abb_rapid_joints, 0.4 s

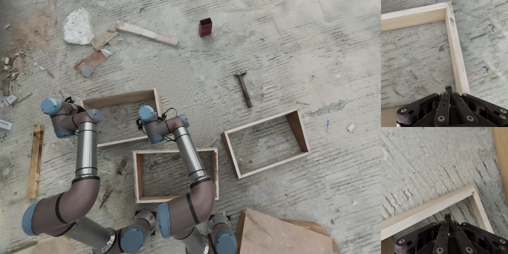R joints 115 -45 67 -115 -87 -54, 647 220 63, 4 9 -100, -98 19 -2, 0. L joints 111 -50 69 -118 -91 20, 679 646 103, 14 3 -99, -4 100 3, 0. Camera 439 -37 1120, 18 1 -98, 5 -100 0
T_ROB_R: MoveAbsJ [114.6,-45.4,67.1,-115.4,-86.6,-53.7], vmax, fine, tool0;
T_ROB_R: g_MoveTo 0.4;
T_ROB_L: MoveAbsJ [111.4,-49.5,69.4,-117.6,-90.8,20.0], vmax, fine, tool0;
T_ROB_L: g_MoveTo 0.2;

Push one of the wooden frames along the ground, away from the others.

T_ROB_R: MoveAbsJ [116.0,-47.0,71.2,-114.8,-89.0,-65.5], vmax, fine, tool0;
T_ROB_R: g_MoveTo 0.2;
T_ROB_L: MoveAbsJ [110.8,-46.2,62.8,-115.8,-90.1,10.8], vmax, fine, tool0;
T_ROB_L: g_MoveTo 0.0;
